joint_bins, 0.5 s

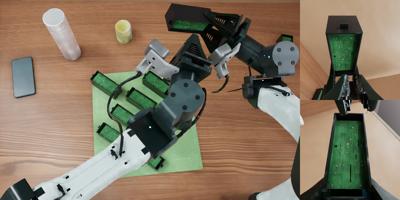R joints 5 101 56 67 -54 -58, 432 -87 340, 48 84 25, 9 -33 94, 40. L joints -53 86 62 23 -38 -74, 362 -51 365, 97 -24 -1, -6 -31 95, 5. Camera 45 49 863, 35 -1 -94, -2 -100 1

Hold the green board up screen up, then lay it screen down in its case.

128 129 129 129 128 128 79 128 128 128 128 128 128 11
